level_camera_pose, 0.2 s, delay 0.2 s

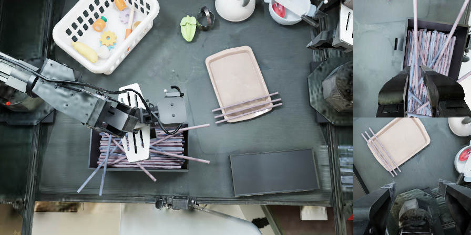R 273 560 302, -34 94 10, 28 0 96, 62. L -73 640 109, 32 95 3, 16 -2 -99, 13. Camera 838, -3 98 21, 100 3 0
R568640326466594510528500596062 L482660277532595503516498401013

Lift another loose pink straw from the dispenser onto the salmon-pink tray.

L480664275530595505516500401012
